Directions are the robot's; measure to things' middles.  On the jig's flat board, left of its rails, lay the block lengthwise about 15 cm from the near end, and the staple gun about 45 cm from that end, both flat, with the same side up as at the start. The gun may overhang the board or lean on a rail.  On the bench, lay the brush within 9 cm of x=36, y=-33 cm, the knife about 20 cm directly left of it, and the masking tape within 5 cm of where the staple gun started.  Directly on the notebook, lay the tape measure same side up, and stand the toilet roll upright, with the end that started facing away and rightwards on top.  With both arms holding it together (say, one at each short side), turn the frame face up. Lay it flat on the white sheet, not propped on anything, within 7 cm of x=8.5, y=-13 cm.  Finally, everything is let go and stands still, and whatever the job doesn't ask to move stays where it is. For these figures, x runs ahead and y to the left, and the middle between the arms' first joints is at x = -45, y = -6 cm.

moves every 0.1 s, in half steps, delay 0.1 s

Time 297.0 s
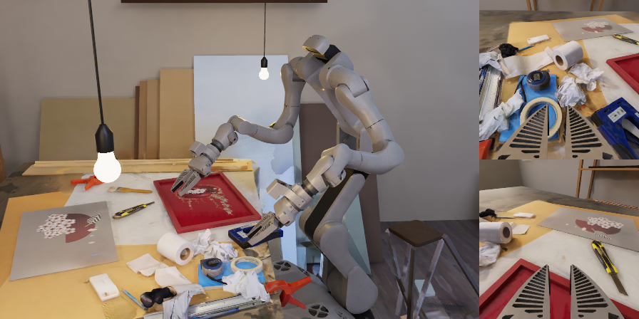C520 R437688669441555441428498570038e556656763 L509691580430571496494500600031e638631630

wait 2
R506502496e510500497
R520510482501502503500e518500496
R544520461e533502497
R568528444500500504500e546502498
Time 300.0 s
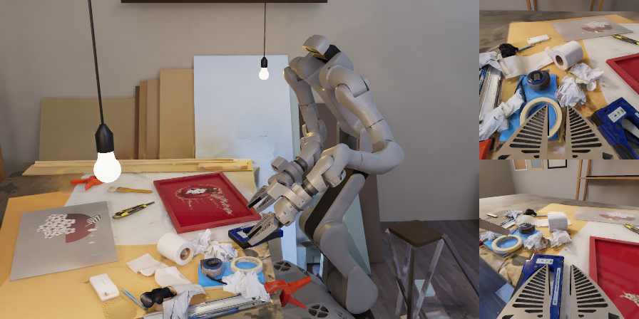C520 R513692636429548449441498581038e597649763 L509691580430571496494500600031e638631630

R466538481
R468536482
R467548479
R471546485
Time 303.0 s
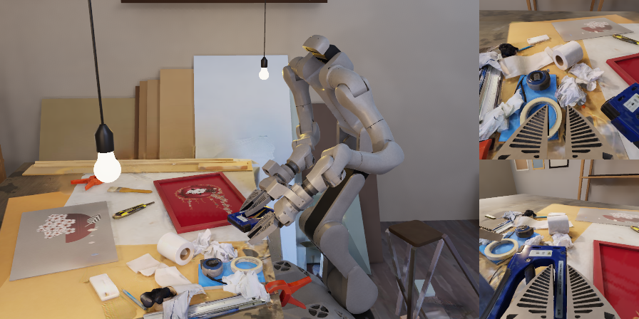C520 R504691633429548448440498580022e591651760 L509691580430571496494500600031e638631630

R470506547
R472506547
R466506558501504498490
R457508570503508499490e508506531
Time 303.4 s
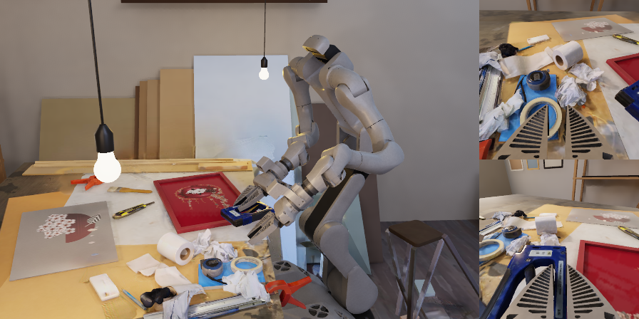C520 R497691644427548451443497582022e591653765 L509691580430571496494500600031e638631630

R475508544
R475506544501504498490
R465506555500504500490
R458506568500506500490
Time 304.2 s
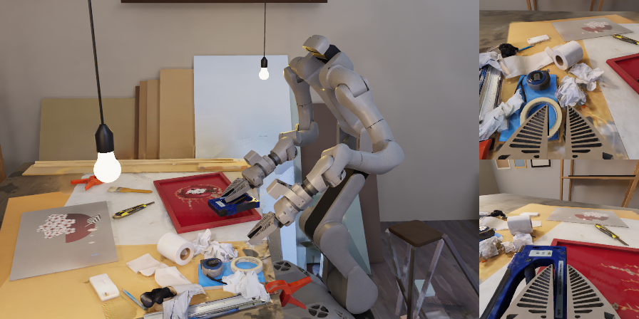C520 R483691666424548457449497586022e591655776 L509691580430571496494500600031e638631630

R475506544
R473504543500504500490
R467506554501504498490
R459504566502506501490
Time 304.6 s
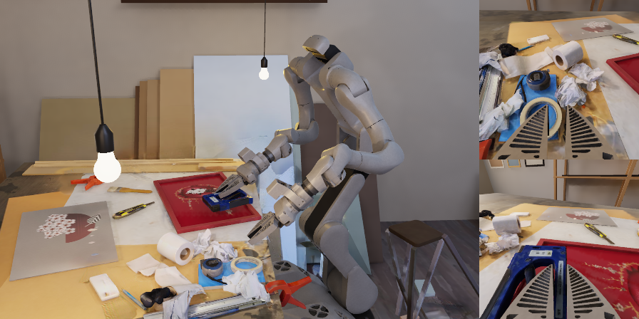C520 R476691677422549460452496588022e592655780 L509691580430571496494500600031e638631630

R476504542
R476504542499504497490
R467502554499506497490
R461502565500506500490
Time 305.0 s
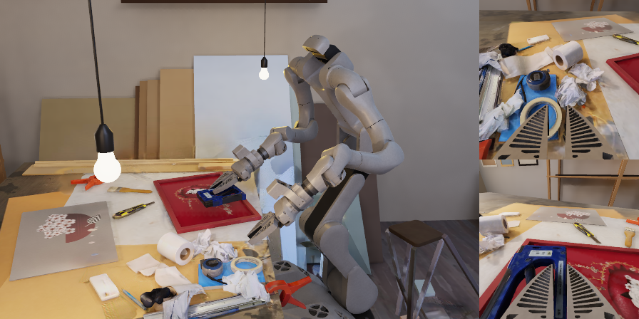C520 R471691685421549462455496589022e591656784 L509691580430571496494500600031e638631630

R478504541
R476504542500504500490
R466502551500506500490
R457500565500506500490
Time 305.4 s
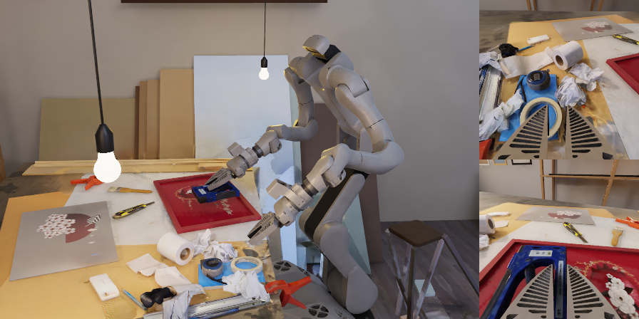C520 R464692697419549466459495591022e590656788 L509691580430571496494500600031e638631630

R474500542
R476502542501504498490
R470502553
R459500566500506500490
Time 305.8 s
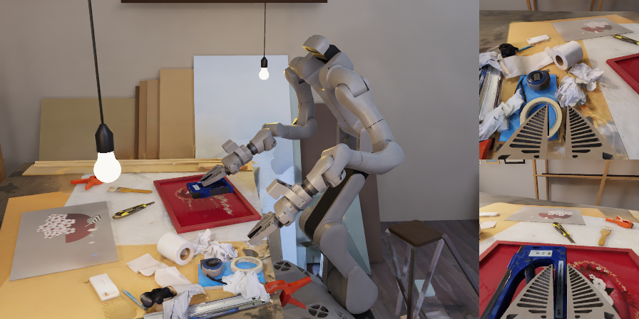C520 R459692705419549468461495592022e589656791 L509691580430571496494500600031e638631630

R477502540
R475502540498504499490
R466498551498504499490
R457496565499506502490
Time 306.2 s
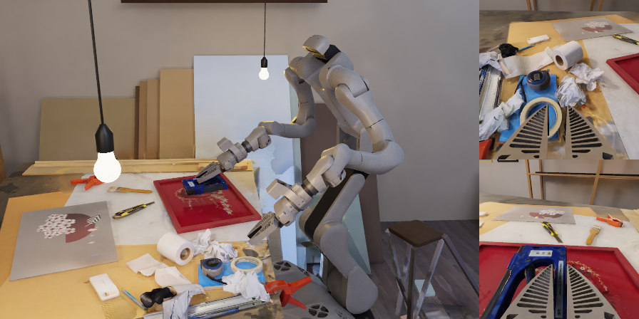C520 R451692718418549472465494593022e588656794 L509691580430571496494500600031e638631630

R475498540
R474498542500504500490
R466498551498506499490
R458498563500506500490
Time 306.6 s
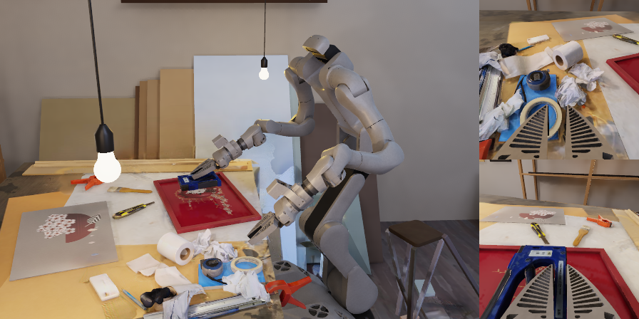C520 R445692728416549475468494595022e586656797 L509691580430571496494500600031e638631630

R475500540
R473502543500504500490
R467502554500506500490
R459502566500506500490
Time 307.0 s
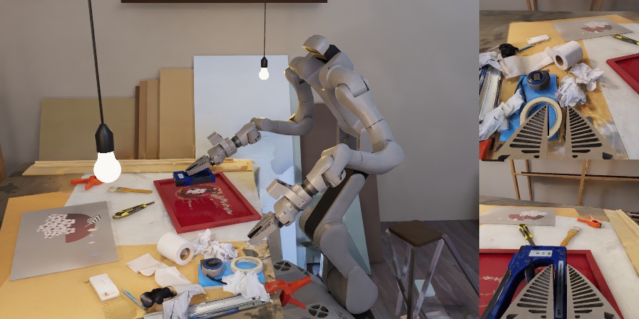C520 R439692738416549478471493596022e584656799 L509691580430571496494500600031e638631630

R473500539
R471498543500504500490
R464496553498506499490
R454496566500506500490
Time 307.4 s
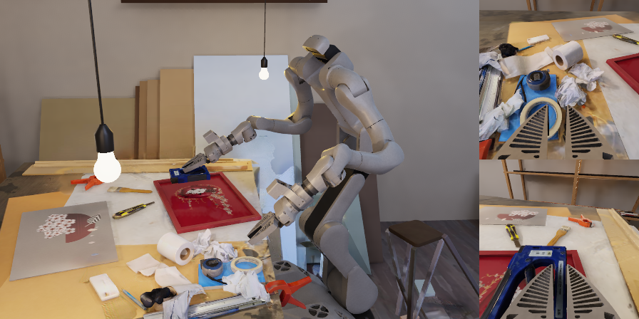C520 R433692748415549481474493596022e581656801 L509691580430571496494500600031e638631630

R470498540
R470498542500504500490
R464498553500506500490
R456496567499508502490
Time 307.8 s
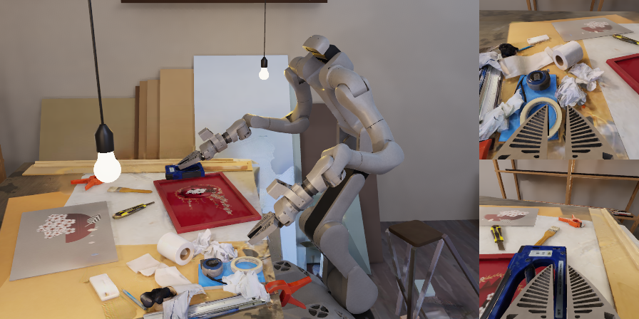C520 R427692756415550483477493597022e578657802 L509691580430571496494500600031e638631630

R470498542
R468494541499504502490
R460492551
R454490568499506502490
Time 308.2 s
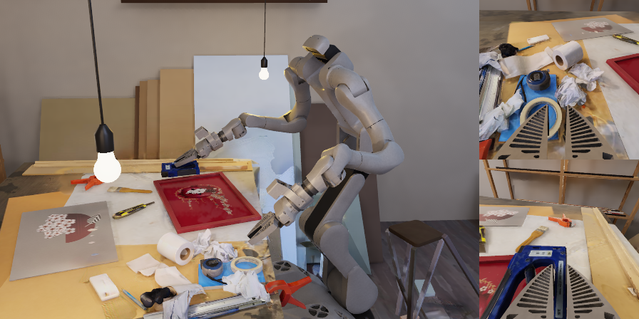C520 R422693766414550486480492598022e575657803 L509691580430571496494500600031e638631630

R467490543
R466490541497504501490
R459492553497506501490
R453490570499508502490
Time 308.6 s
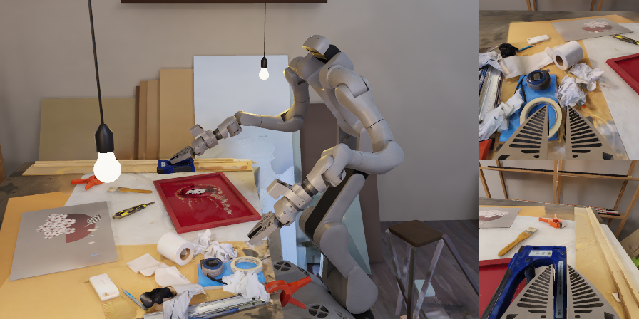C520 R415693777414550489483492598022e570656805 L509691580430571496494500600031e638631630

R468488541
R465486543499504504490
R459488553499504504490
R453488570499508502490
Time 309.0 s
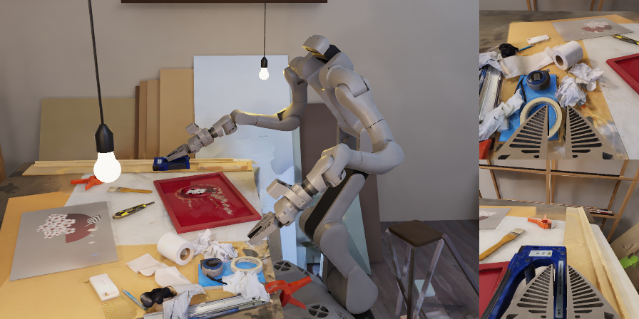C520 R408693788414550493487491599022e565656807 L509691580430571496494500600031e638631630

R466488547
R466500541499504504490
R462516550499504502490
R462514558499506502490
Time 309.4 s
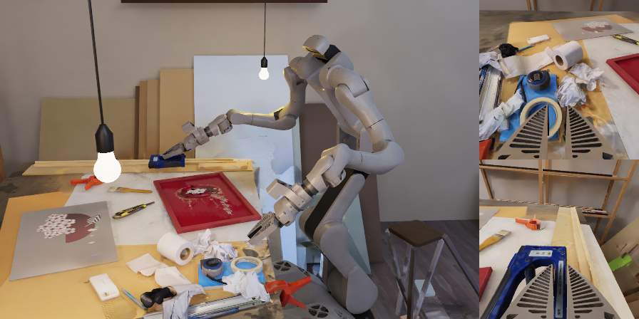C520 R403695796413550495489491599022e561655808 L509691580430571496494500600031e638631630

R474516537
R483526517
R492528505
R495518502
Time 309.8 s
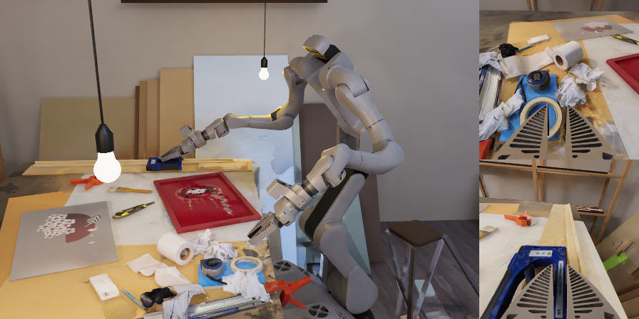C520 R400702802413550497491491599022e558655808 L509691580430571496494500600031e638631630

R493502502499500504514
R494494500499500502513
R494492500499500502512
R497498501
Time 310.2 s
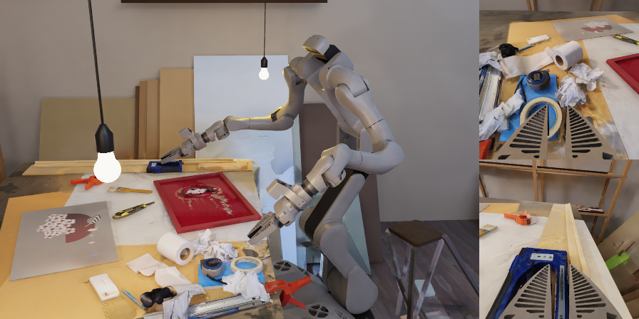C520 R399702802413549497491491599032e558655807 L509691580430571496494500600031e638631630

hold
R499500504
hold
R497482501
R497464501
R499434504
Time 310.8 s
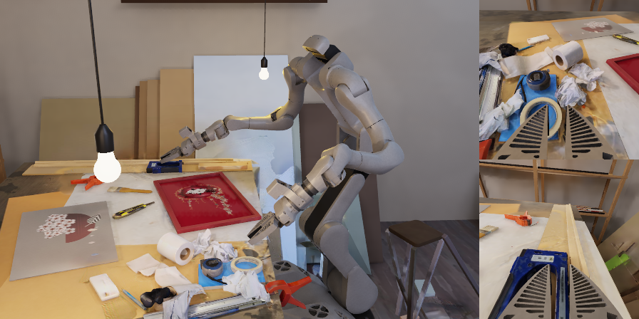C520 R398699802413548497491491599033e558655808 L509691580430571496494500600031e638631630

R501416503
R502446501
R502484501
R503502503
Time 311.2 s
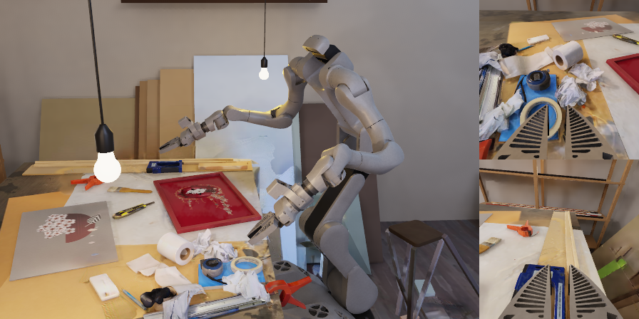C520 R398689802412548497491491599033e557654810 L509691580430571496494500600031e638631630

hold
hold
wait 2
L487528501
L476556502
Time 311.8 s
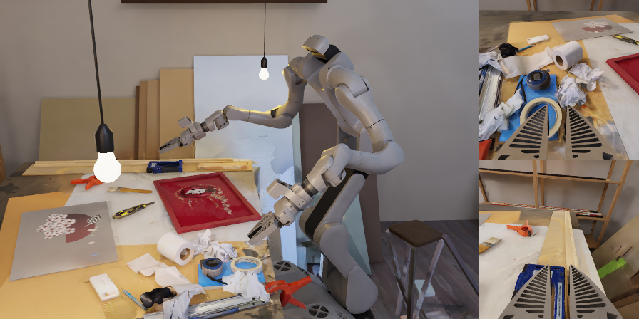C520 R398689802413548497491491599033e557654810 L509692580430571496494500600031e638631630

L481540499
L487532495
L485542494
L488542498
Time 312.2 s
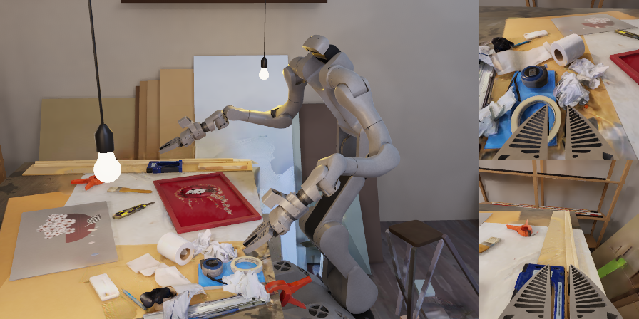C520 R398689802413548497491491599033e557654810 L505701581430571496495500600031e635634630

L493530495
L495522496
L497518497
L499510497498498499494
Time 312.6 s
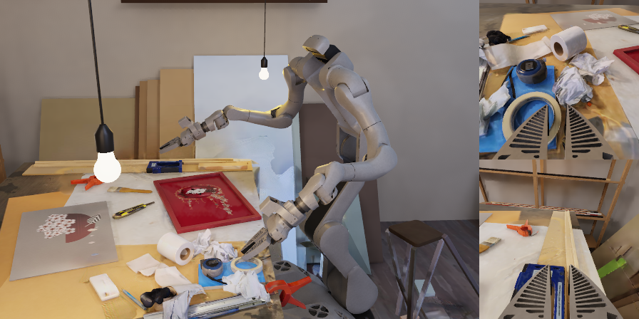C520 R398689802413548497491491599033e557654810 L504707581430571496494500600031e633635631

L501504498498498499494
L500502500500500500488
L500504500500500500488
L500502500500500500489
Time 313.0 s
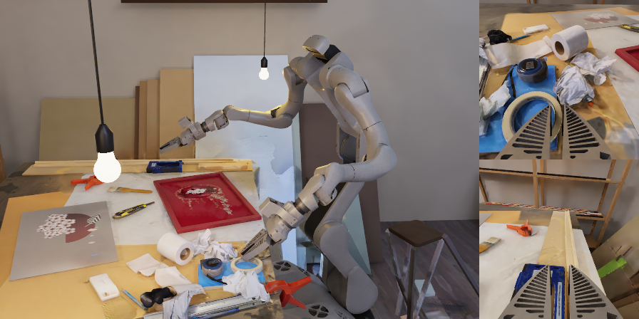C520 R398689802413548497491491599033e557654810 L503708580430571495494500600017e633636631

L500502500500500500492
L500502500498500499493
L500502500498500499494
L500500500500500500495
